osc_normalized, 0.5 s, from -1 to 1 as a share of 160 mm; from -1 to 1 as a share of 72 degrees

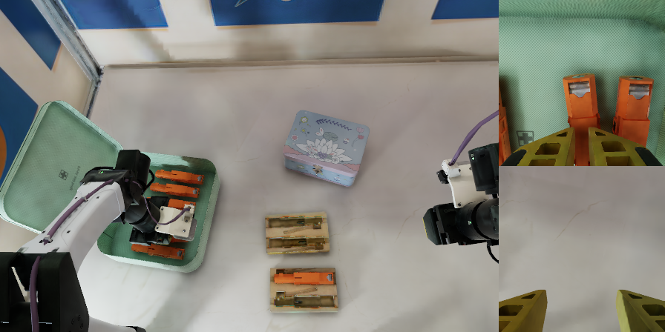R 247 -270 168, 27 6 -96, 19 -98 -1, 45. L 256 281 39, -2 -19 -98, -100 8 1, 7. Camera 11 7 856, 45 11 -89, 5 -99 -10

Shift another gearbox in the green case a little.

[0.000, 0.000, 0.000, 0.000, 0.000, 0.000, 0.03, -0.007, 0.000, 0.042, -0.001, 0.004, 0.023, 0.37]
